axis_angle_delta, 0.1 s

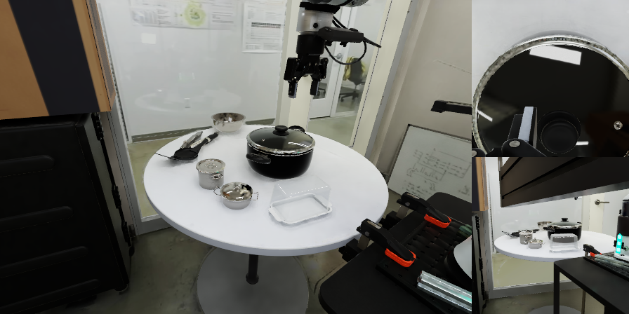R 511 -1 287, -1 2 -100, -1 100 2, 89. Camera 44 552 423, 74 -50 -44, -55 -83 2

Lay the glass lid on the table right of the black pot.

position: 2.0 -0.7 0.0; rotation: -0.63 -0.58 -0.52 1.1
